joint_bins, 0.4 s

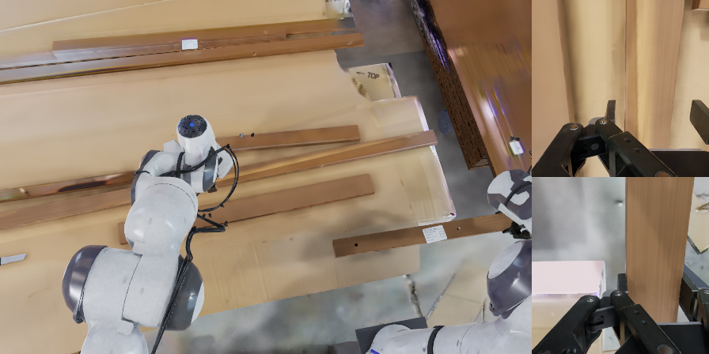R joints -3 1 -48 -146 1 146 -142, 279 -688 113, -1 0 -100, -100 2 1, 49. L joints -34 33 14 -110 -13 143 74, 585 104 43, 0 0 -100, 100 3 0, 70. Camera 97 19 1260, 35 -6 -93, -18 -98 0

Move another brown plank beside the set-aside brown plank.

129 128 127 128 127 128 128 25 129 135 126 132 126 131 129 201
